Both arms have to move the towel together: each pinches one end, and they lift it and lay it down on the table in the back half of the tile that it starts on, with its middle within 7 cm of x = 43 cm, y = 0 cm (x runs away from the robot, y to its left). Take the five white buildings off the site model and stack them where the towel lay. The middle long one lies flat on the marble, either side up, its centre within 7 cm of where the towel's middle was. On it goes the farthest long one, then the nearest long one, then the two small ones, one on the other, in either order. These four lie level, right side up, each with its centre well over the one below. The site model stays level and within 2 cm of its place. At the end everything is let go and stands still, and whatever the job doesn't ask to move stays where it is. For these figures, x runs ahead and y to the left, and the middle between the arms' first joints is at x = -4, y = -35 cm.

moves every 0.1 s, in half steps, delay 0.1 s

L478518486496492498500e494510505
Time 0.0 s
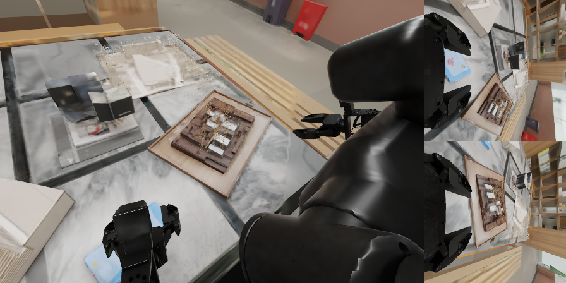C549 R604627391437559550562499579083e676585282 L472626296474558577595500533082e552589195

L428566446487474493500e480532518
L376622399477456488500e462558534
L359654369470444481500e447574548
L377652367469442477500e440574555
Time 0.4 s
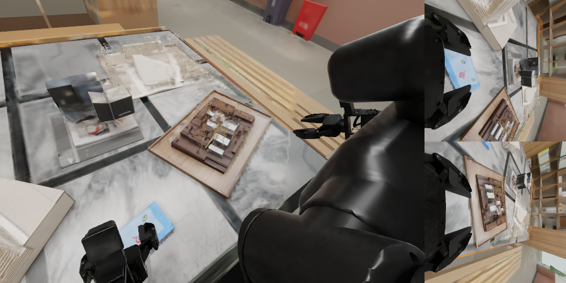C549 R604627391437559550562499579083e676585282 L455643280462569561585500553082e548595199

L411626389476452479500e445560552
L452580433486470485500e464536536
L481532476495488494500e486516516
L496506496
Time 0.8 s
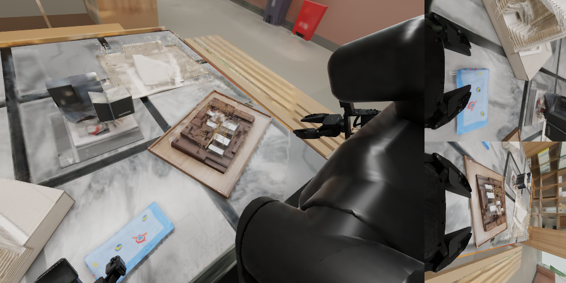C549 R604627391437559550562499579083e676585282 L440665261456582538566500575082e539606207

hold
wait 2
R496502500e498502500
R489506505499502506500e494510503
R473510509498506514500e489520505
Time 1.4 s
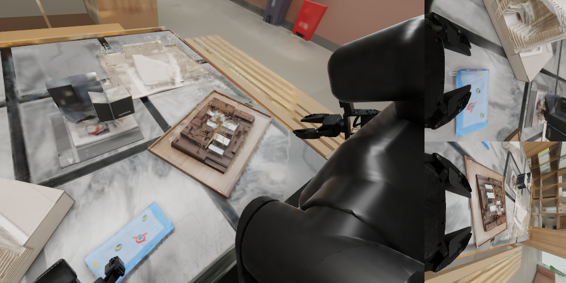C549 R604627391437559550562500578083e676586282 L439665261456582538566500576082e539606208

R457516513496508521500e483530508
R441524514493510525500e475540515
R425528514489512529500e470548519
R409532512488512534500e462552522
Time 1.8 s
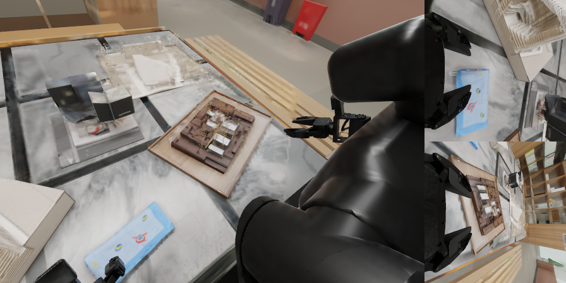C549 R595631394432551553566512574083e672592284 L440665261456582538566500576082e539606208

R392536508484510534500e456556525
R373540498480510534500e449558530
R354536490478508535500e445558530
R338536473476506535500e439556535
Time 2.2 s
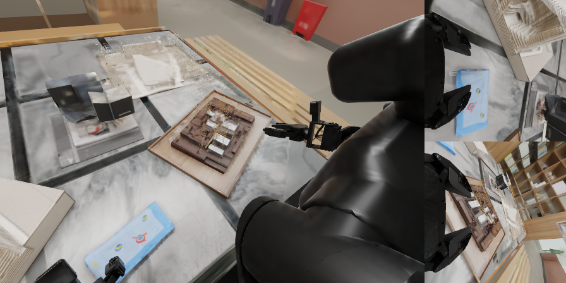C549 R573638395426541554567536565083e663603290 L440665261456582538566500575082e539606208

R326534457473502531500e436552537
R314534434469496526500e432550540
R308526416470492521500e428546544
R310518396471488515500e428540544
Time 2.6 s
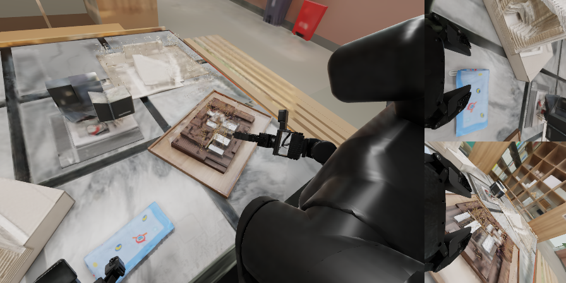C549 R539645386420536548559560554083e651613297 L440665261456582538566500575082e539606208

R317518373471484509500e428534544
R330514360476480503500e428528544
R348518346479476496500e430522544
R370518339483476492500e434516543
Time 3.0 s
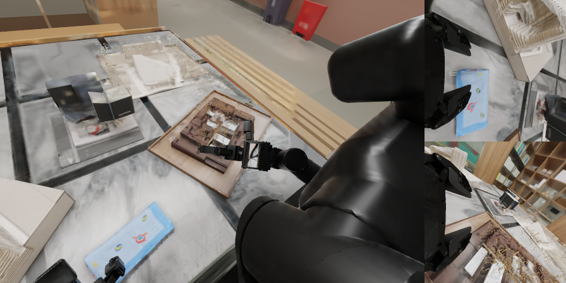C549 R504650362415541532552572547083e637619306 L440665261456582538566500575082e539606208

R396522340489476487500e440512541
R420528344494474485500e444508538
R444532357500476482500e450504536
R464536375502478482500e455502531
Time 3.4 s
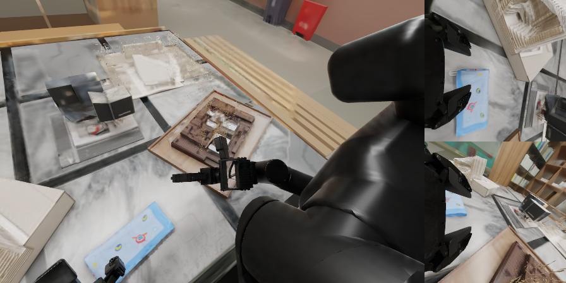C549 R485655331416551515552570550083e625622314 L440665261456582538566500575082e539606208

R478536392504480483500e461500526
R491536417506484485500e468498524
R497530436507488487500e474498519
R501522456505492489500e479498514
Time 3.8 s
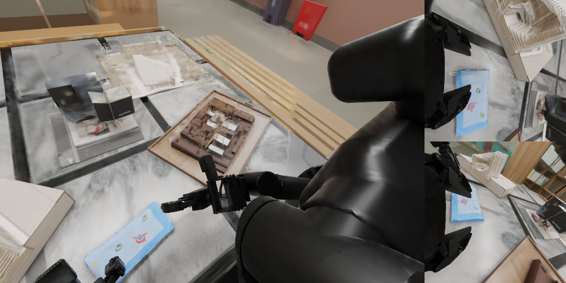C549 R482663312421561507553562558083e618622319 L440665261456582538566500575082e539606208

R501512474503494494500e487498509
R499504490e494500503
hold
hold
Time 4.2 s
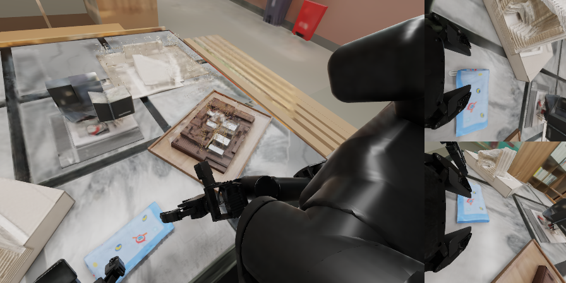C549 R482665307423564506553559561083e616622320 L440665261456582538566500575082e539606208

hold
hold
R496506500500500500467 L496512502500500500467
R494512501500500500467 L495524507500500500467
R492514503500500500470 L495528507500500500471
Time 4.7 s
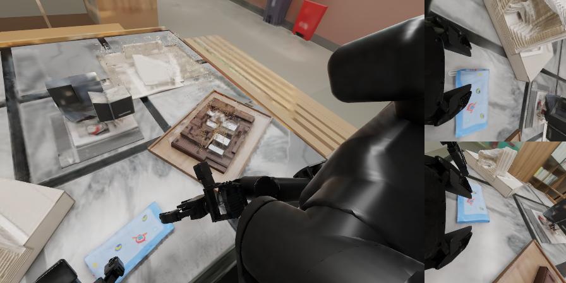C549 R482666307423564506553559561074e615622321 L439667261456582538566500575073e539606208

R490514505500500500482e485498532 L495528507500500500483
R492510501500500502495e486496538 L494524505500500500495e487494489
R494516503 L495524507e484490486
R496520498 L496526502
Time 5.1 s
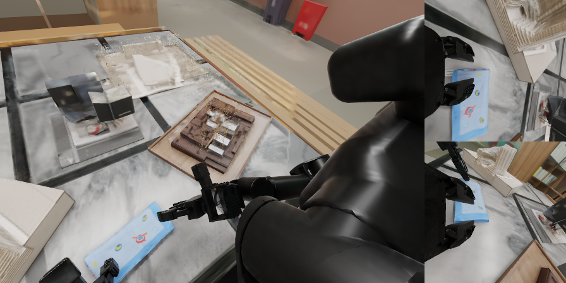C549 R480668307423563506553559561050e613621325 L438672262456581538565500576050e538606208

R496520498 L500530504
R494518501e486496520 L498530504
R496516500e485496526 L496524504
R498520502 L496524502500502500500e485494490
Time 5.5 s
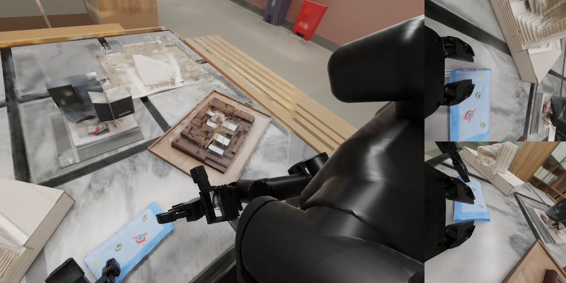C549 R479672307423563506553559560050e611621326 L437678263457582538566500575050e536606207

R500526500 L496526502e485492488
R500522500 L502522498
R498512498 L504518498
R498508498e488496517 L504518498
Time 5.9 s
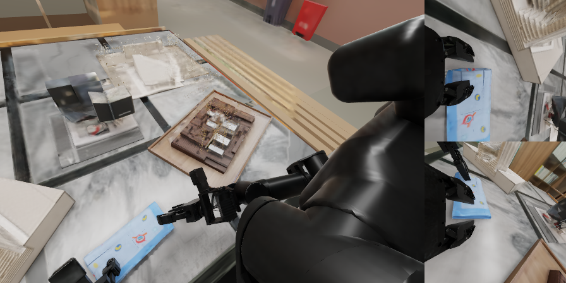C549 R479676308423564506553559561050e610621328 L436681264456581539567500575050e534605206

R500506498500500500483e488496523 L506512497498500498483
R502506502502500500483 L506506495498500498483e491490487
R502504500502500500469 L505502493498498498468e488486483
R502504500500500498477 L505500489496498498475
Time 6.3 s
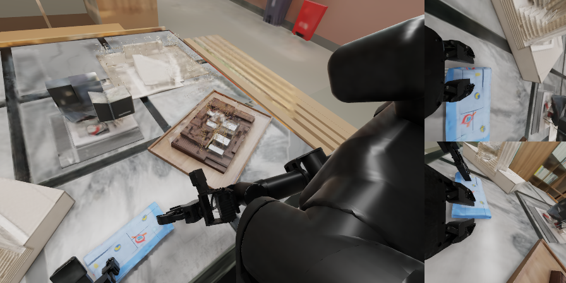C549 R479677307423563506553559561035e609620330 L436681265457581540567499574038e534605205

R500506500500500500469 L500500486496498498466
R500506500500500500478e492496517 L502502484496498498475
R500504500500500500488e492496519 L507506489498500498485
R500502500502498500491 L510508495498500496492
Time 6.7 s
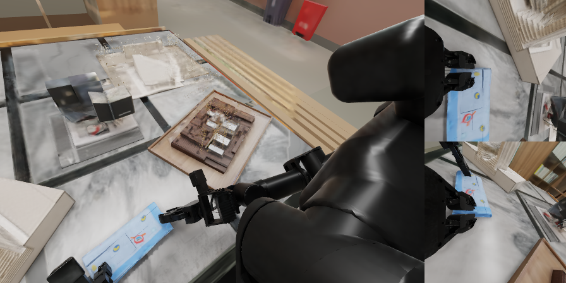C549 R479678307423564506554559560009e608620331 L435680264456581539566501575009e533603204

R500490498500500500491 L512496499498500496492
R498478496500500500491 L512484501498500496492e496488486
R496480496 L508486501e496488486
R493480495 L507482505
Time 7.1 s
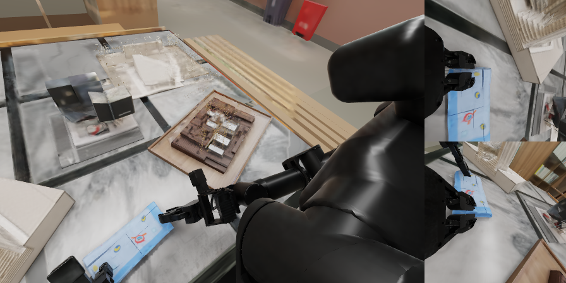C549 R479676307423564507554558561009e607619333 L437678264457582538566501575009e532602203

R493476493e488494515 L511478509
R489468489e484494518 L511472511
R489466489 L511472511
R493476491 L507478505
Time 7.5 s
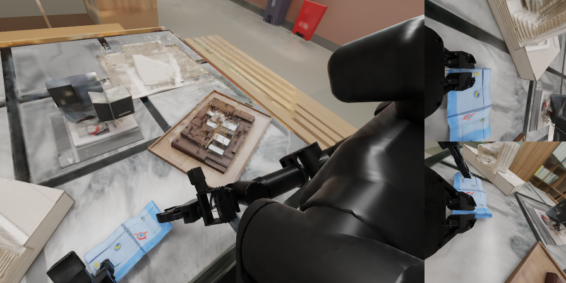C549 R477672306423564507554558561009e605619335 L438674265457582538567500575009e532602202

R493474493 L505478506e499490490
R495472494 L504474504e497490488
R493466495 L502468504
R493466495 L502468504
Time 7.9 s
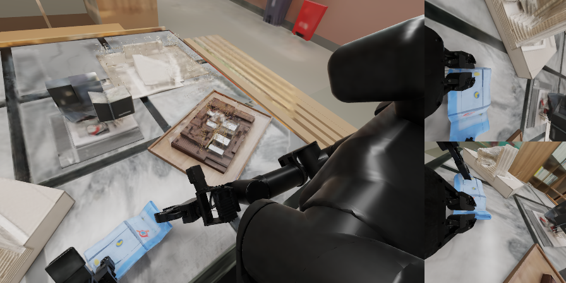C549 R477667305423564506554558561009e604618336 L440669266458582538567500575009e532601201

R492466497e486492518 L501468506
R492468497e484492520 L501470506
R494468503 L499470508
R497470506 L497470508
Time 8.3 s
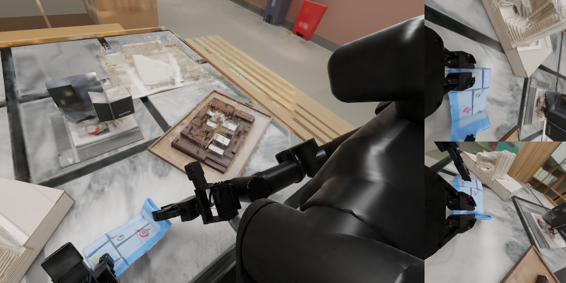C549 R475661304423564506554558561009e602617338 L440664267458582538567500575009e531601201

R495470511 L495468511e485496496
R493470513 L493468511e481494494
R495470513 L493468509
R495470513 L493468509
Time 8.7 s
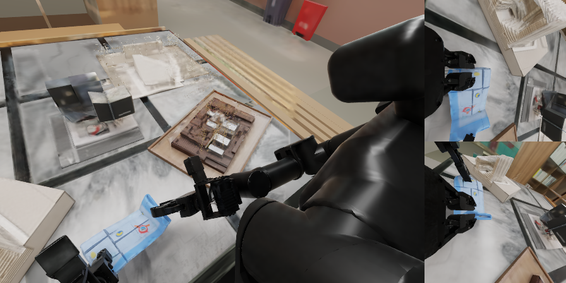C549 R475655305423564506553558561009e601616340 L440658269458582538566500575009e528601202

R496468515e487488526 L493466511
R495478511e488488523 L495478507e487492493
R496490504 L496490504e493488489
hold
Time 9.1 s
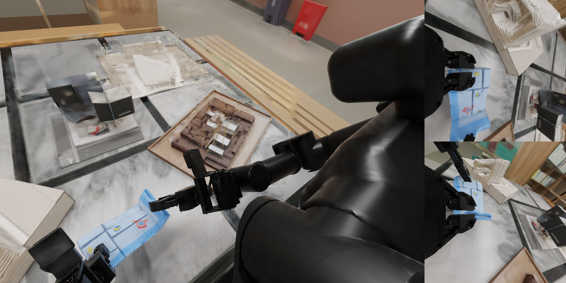C549 R474651307423564506553559561009e599614343 L439653271457582538567500575009e525602202

hold
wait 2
R497498510 L495498509
R492496523 L490496521
R487494532 L489494531
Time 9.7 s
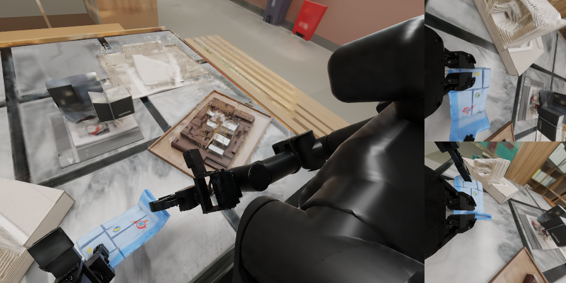C549 R474651308423564506554559561009e599614344 L438654271457582537566501575009e524601202

R489496525 L493494525e478498500
R490498523 L492496523e477492496
R489498525e491486525 L490500523
R487496532e489484529 L489498529
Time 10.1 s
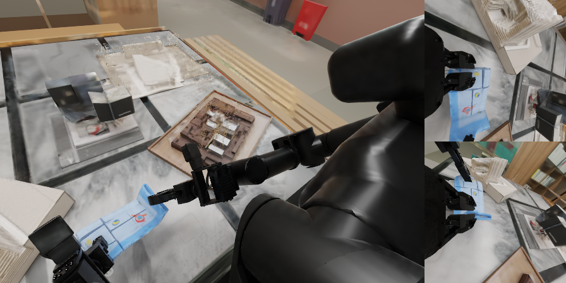C549 R472650312423564506553559561009e598613347 L436653276457582537566501575009e519602204

R487496532 L489496531e473498507
R489498527 L491496529502500500492e472490499
R489498529 L493500527
R487498532 L491500527
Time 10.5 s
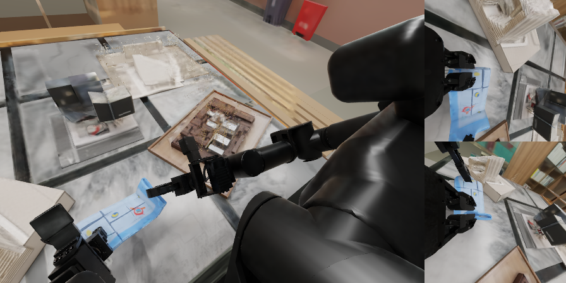C549 R470649318423564506553559561009e597610351 L434652281457582538566500575009e514602206

R488498534 L491498531
R488496534e491482527 L489498531500498500492e468488500
R487498532e491480527 L491500529e467478490
R487498530502498500491 L493504525
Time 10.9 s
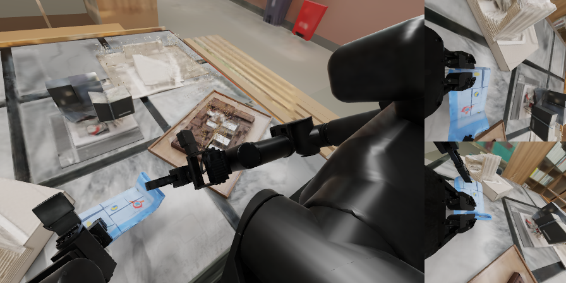C549 R467649324423564506554559560009e596608354 L432652287456582537565500576009e509602209

R489502527 L495506525
R487500532 L493502531
R488500534500498500491 L491500529e472488503
R487500532 L493500529e472484499
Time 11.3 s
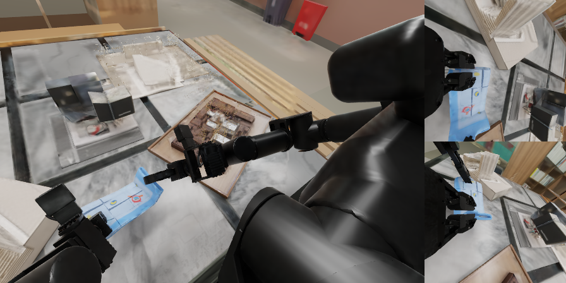C549 R465649328423564505553559562009e594605358 L430652292456582537565500576009e504602210

R488500534 L492506523500498500492
R487502530 L493508527
R487502532e492480521 L493506531e479498514
R487502532e490478521 L491506531e477496513
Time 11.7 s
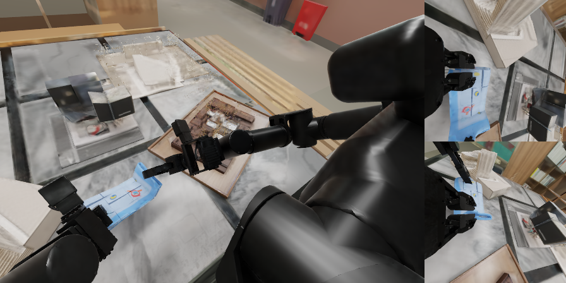C549 R463649334423564504552559562009e593603360 L428653297456582537564500577009e500601212

R487504532502498502491 L493506527
R489510527 L493510525
R491514529 L493514525500498500492
R489514527 L493518525
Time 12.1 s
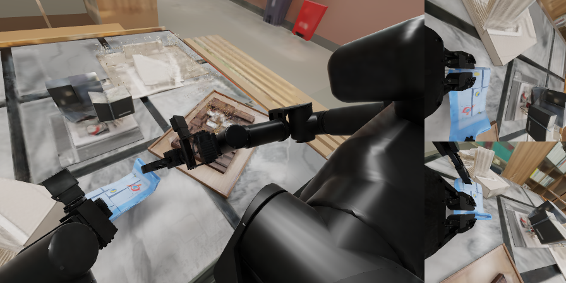C549 R460650339423563504551559562009e592600363 L426655302456582537564500577009e496601215

R489514527 L495518527
R488510523500498500491 L495514525
R490516519e489488507 L496518519
R492520515 L496524515
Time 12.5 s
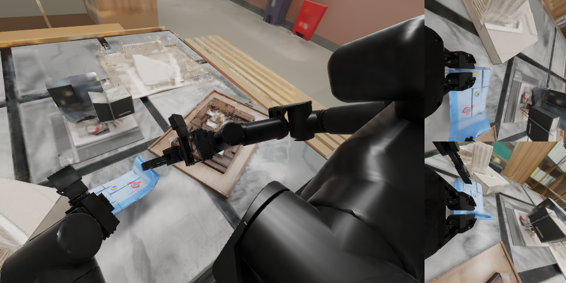C549 R459653344423564503551559563009e590599363 L425658306456582536563500577009e495602219

R495528511 L497530512
R495528511 L500530514
R495526511 L499526512
R499528508 L501526508
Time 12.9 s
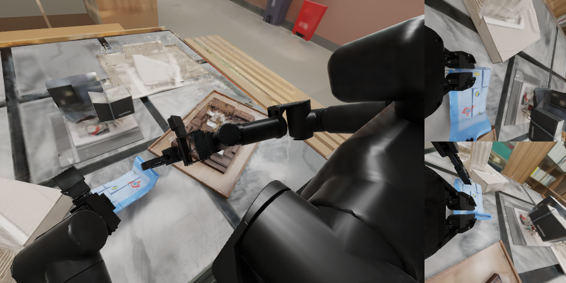C549 R457658346423563503551559563009e589598363 L423664308455582536563500577009e494603220

R503530506 L500528502
R504534504 L500532500
R502534504 L500532498
R502530504 L500530498
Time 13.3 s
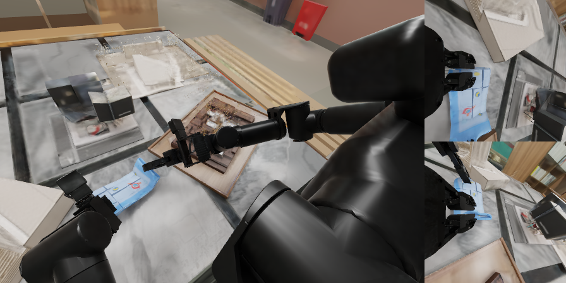C549 R458664348423563503551559563009e588599362 L423669309455582536563500577009e494603221

R505530506 L500530496
R507530507 L497530494
R511532505e498500500 L497530492
R508528503 L499526494
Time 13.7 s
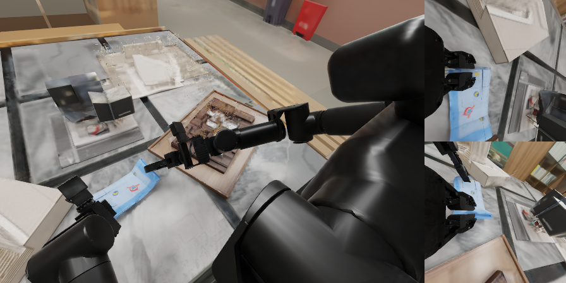C549 R458669350423563503551559563009e588600361 L421674307455582536563500578009e495603221

R508530503 L501528494
R507530505 L499528494
R506528503 L499528494
R506524499 L502522498
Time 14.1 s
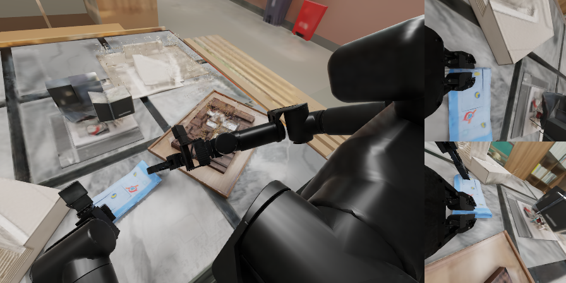C549 R460674351423563504551559563009e588600360 L420679306455582537563500577009e495604221

R504522496 L500522496
R501514494500500500531 L503518494498500500531
R503508492500498500531 L507518491496500498531
R501504492500498500526 L511516493496500496526
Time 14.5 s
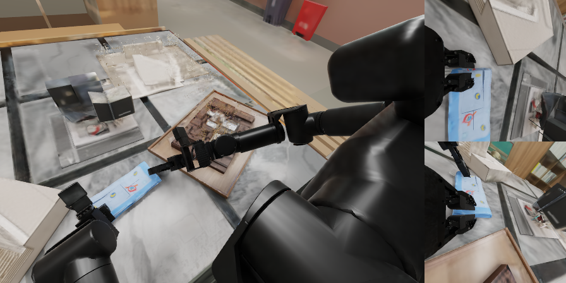C549 R460677352423563504551559563020e588600359 L419680306454581537563500578020e495604221

R501502494500498500512 L516514500500502496512
R502502496 L516512500500502496505
R502502496 L514512498
R502502496 L512510499
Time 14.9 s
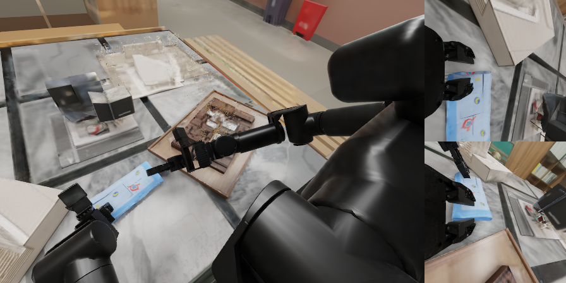C549 R460677352423563504551559563039e588601360 L419681306454581537563500578039e495604221

L510508501
L510508499
R506490497 L512498499
R510480499 L516486496
R506480499 L511486495
R504476502 L502478496
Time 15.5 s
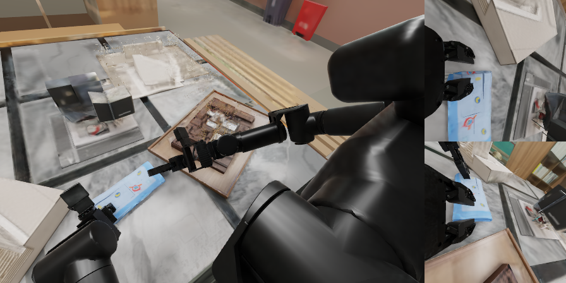C549 R462675351423564503551558564039e590601361 L422681305456582536564500577039e495603220

R506470503 L498468496
R507466505 L496462498
R506464503 L496460496
R506466503 L496460496
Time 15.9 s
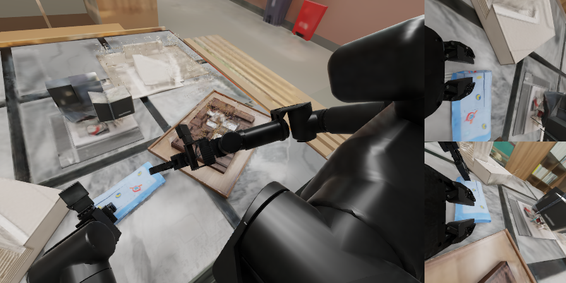C549 R464671350423564503551558564039e593600364 L423676304457583536564500577039e496603218

R504472504 L494466497e508502497
R504470504 L494466499e508504499
R507468505 L498464498
R507466505 L496460498
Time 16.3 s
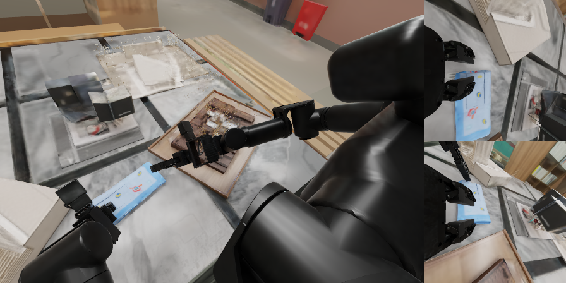C549 R466666350423564503551558564039e596600366 L424671303457583536564500577039e497603217

R506466503 L498464496
R508466503 L498464496
R508464503 L498462496
R509466505 L498462498
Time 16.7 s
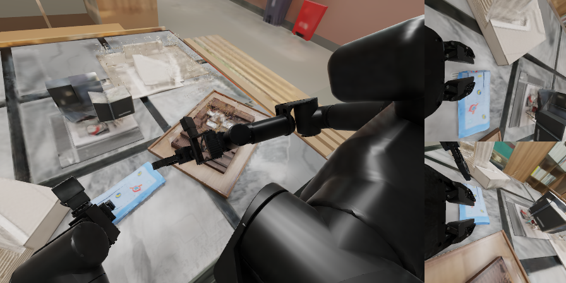C549 R468661350423564503551558563039e598599369 L426665302457583536564500577039e497602216

R502476504 L494474501
R498488504 L492486501
R496494504 L492490501
R497496506 L494490501
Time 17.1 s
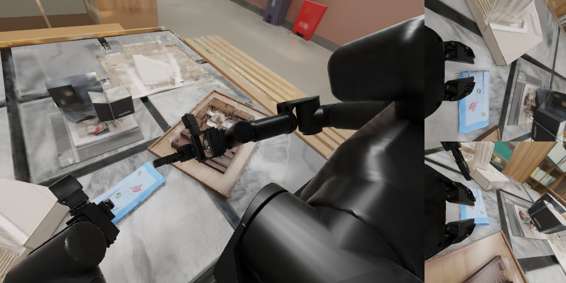C549 R469657350423563503550559564039e600598370 L426662302457583536564500577039e497602216

R499496506 L492492501
R498496504 L492492501
L494494501
L496494500
L498496500
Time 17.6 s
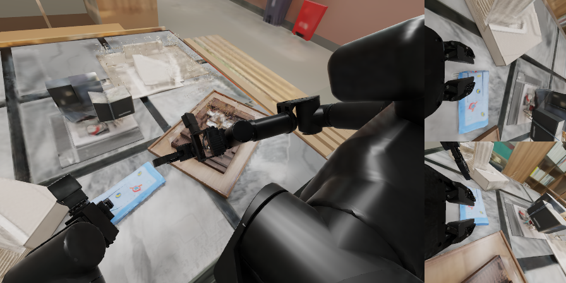C549 R469657351423563503551559563039e600598371 L425662302456582536564500577039e497602216

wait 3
L498500498e502500498
L495504490502498500500e507496489
L492508479506498501500e512490477
L488512463506498501500e518484464
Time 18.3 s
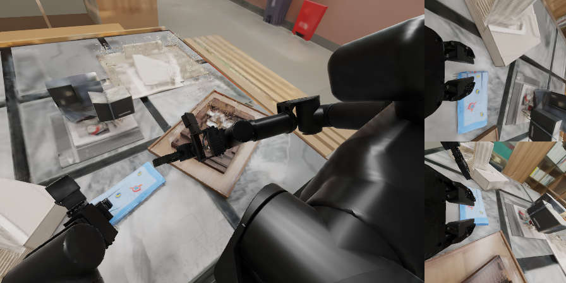C549 R469657351423563503551559563039e600598371 L424661301455581538563499578039e498601214

L487512451506500501500e519478458
L482506446508502503500e521470451
L479502438509504505500e524462445
L481496434507510509500e524454443
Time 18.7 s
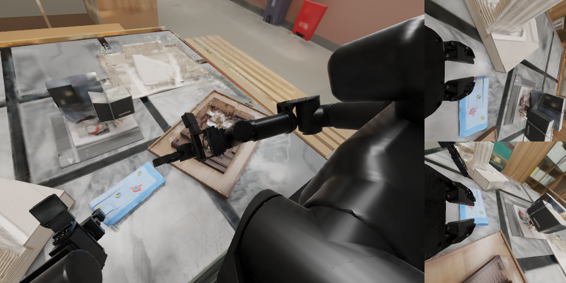C549 R469657351423563503551559563039e600598371 L421662293454577544564494576039e502596206

L486488431505514510500e524446441
L495480434505520510500e522440443
L504474441503528512500e520434447
L516472444499532510500e517430452
